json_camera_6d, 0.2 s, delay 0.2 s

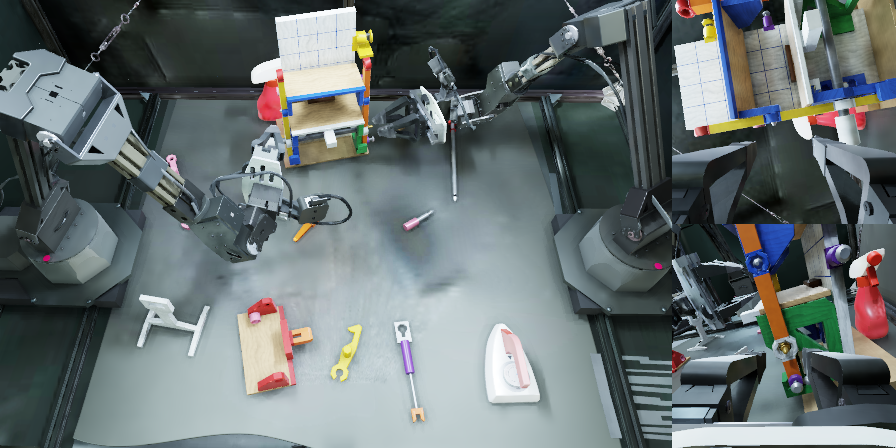R 86 -191 982, -98 17 -10, -19 -65 73, 29. L -109 -144 872, 17 -81 56, -18 53 83, 45. Camera 810, -1 -54 -84
{"right": {"position": [0.086, -0.191, 0.982], "rotation": [-0.059, -0.738, -0.672, -0.187, -0.653, 0.733], "gripper": 0.029}, "left": {"position": [-0.109, -0.144, 0.872], "rotation": [0.970, 0.236, 0.056, -0.177, 0.530, 0.830], "gripper": 0.045}}

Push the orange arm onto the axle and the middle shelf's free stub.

{"right": {"position": [0.086, -0.191, 0.983], "rotation": [-0.060, -0.739, -0.671, -0.187, -0.653, 0.734], "gripper": 0.030}, "left": {"position": [-0.119, -0.137, 0.880], "rotation": [0.733, 0.555, 0.394, -0.622, 0.309, 0.720], "gripper": 0.046}}
